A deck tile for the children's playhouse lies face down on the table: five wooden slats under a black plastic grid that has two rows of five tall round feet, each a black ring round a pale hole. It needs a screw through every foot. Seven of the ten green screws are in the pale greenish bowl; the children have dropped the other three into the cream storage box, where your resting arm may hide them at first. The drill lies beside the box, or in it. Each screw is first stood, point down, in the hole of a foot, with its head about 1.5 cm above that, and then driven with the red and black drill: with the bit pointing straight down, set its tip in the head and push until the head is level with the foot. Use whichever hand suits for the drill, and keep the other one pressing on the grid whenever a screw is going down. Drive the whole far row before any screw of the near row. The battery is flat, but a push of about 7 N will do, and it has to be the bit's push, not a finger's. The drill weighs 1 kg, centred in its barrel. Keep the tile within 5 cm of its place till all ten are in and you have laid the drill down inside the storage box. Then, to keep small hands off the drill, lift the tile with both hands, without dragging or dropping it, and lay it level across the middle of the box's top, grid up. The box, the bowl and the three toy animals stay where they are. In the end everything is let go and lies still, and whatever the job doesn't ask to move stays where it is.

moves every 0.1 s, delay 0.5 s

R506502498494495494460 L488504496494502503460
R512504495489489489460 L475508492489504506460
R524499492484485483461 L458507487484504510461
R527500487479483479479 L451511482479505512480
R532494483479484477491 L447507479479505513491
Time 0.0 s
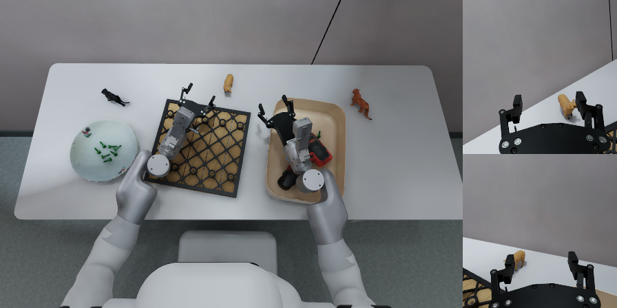C572 R531685353464496593593496536066e578695215 L480686363548496588586523454065e409693234

R531495479477484477500 L447507478479504513500
R535494473476486477500 L449504477479502513500
R538494469475488478500 L449504477480501513500
R540494462474492479500 L451503475481501512500
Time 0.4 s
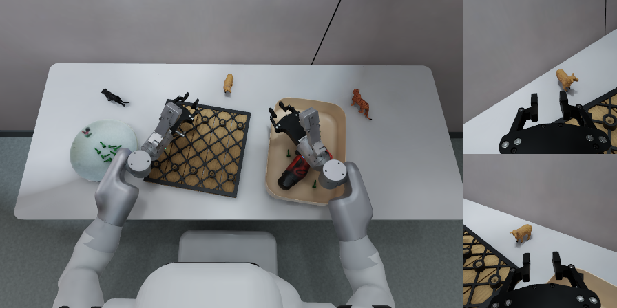C572 R539689347447532578580489559022e594683220 L464693358552527581579520442021e397686233

R543494458474495479500 L450504474481499511500
R526495476486497488500 L450503473481497510500
R509496496497500496500 L450505472481496510500
Re503489499 L451506470482495510500
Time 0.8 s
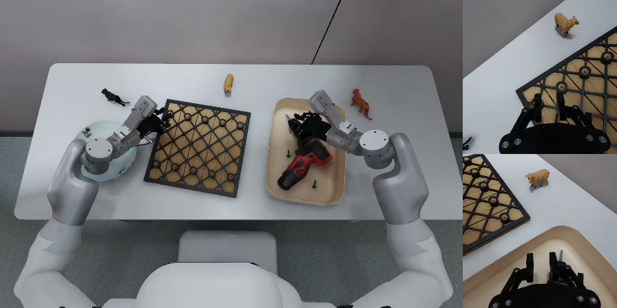C572 R550689335448569550564493576021e610665229 L446697349548557567574515434020e383675233

Re504488498 L452506469482494509500
R502500501 L452506468483493508500e485460492
L451506468484492508500e486455491
L468503481491495506500
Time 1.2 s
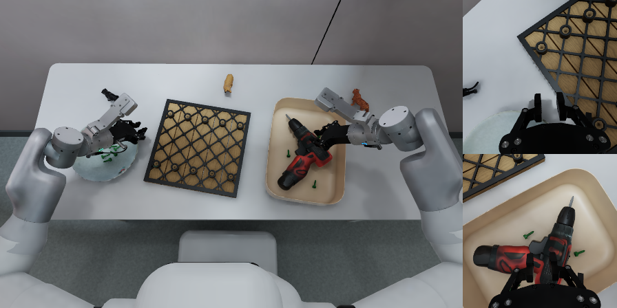C572 R561687324460587530560500580021e617648233 L427699337537580548574506433020e373660234

L486499496498498503500
L498499501
hold
hold
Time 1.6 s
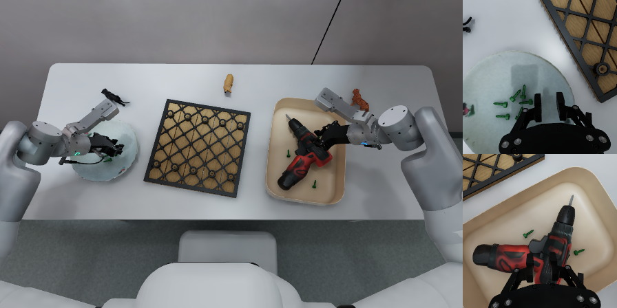C572 R561687324461587530560500580021e618646233 L409703324524593528579499439020e368647232

hold
hold
hold
hold
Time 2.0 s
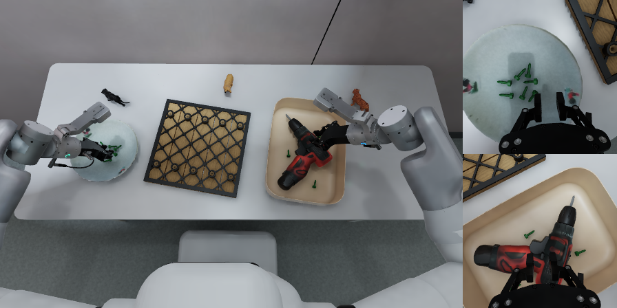C572 R561687324460587530560500580021e618646233 L405702323521594528580500440020e366642231

hold
L497505502502508504500
L495511504503517508500
L491514505503525512500
L489515507503531514500
L489513507501533515500
L488512507499533515500
L487509506499534513500
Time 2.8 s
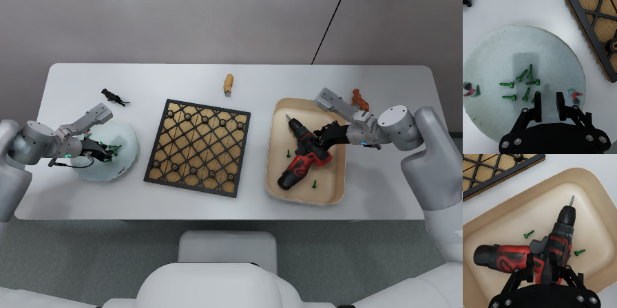C572 R561687324461587530560500580021e618646233 L404706324517595527568508427020e366642233

L486508505498534513500
L484507504497533513500
L486507504497534512500e503495513
L485506504496534511500e503493514
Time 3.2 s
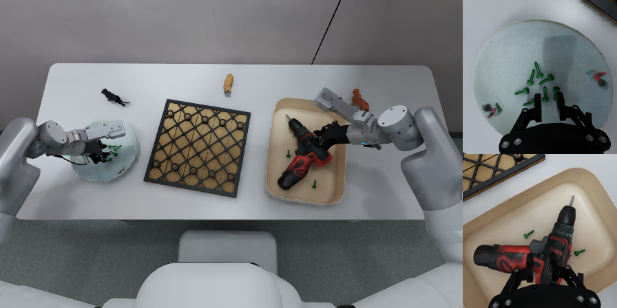C572 R561687324461587530560500580021e618646233 L399711326509597522528519406020e367642236

L484503505495534512500
L487506505494530511500
L492511503494526509500
L497507502496514504500
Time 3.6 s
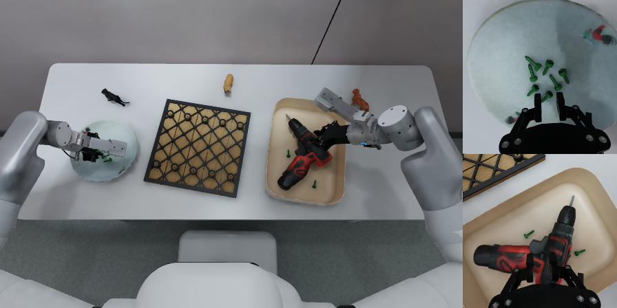C572 R561687324461587530560500580021e618646233 L393715327501599516474516405020e369643241

L500502501499503500500e501495504
Le499494501
L498499500
hold
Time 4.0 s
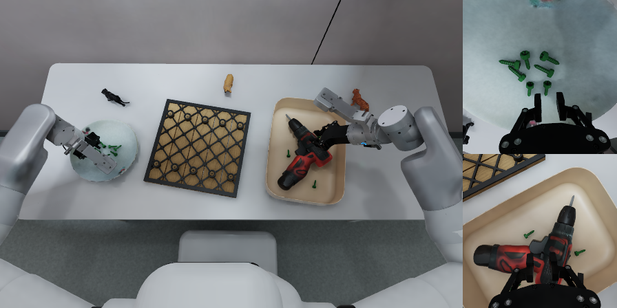C572 R561687324461587530560500580021e618646233 L387718329490599510433501426020e371642246

hold
hold
hold
hold
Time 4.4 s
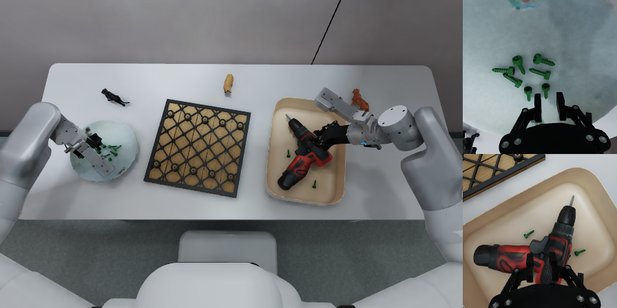C572 R561687324461587530560500580021e618646233 L387719329490599509431500428020e372641248

hold
L501503500500501500500
L502506500500502500500
L501508500
L501506500499502501500
L500506499e500493503
L500507499e500492503
L497504501
L498503501
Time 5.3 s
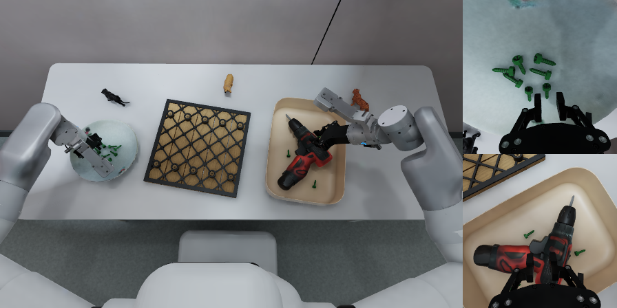C572 R561687324461587530560500580021e618646233 L387720329491599510430501429020e372641248

L499506500
L500506500
L499506500e500494503
L499504500e500493503
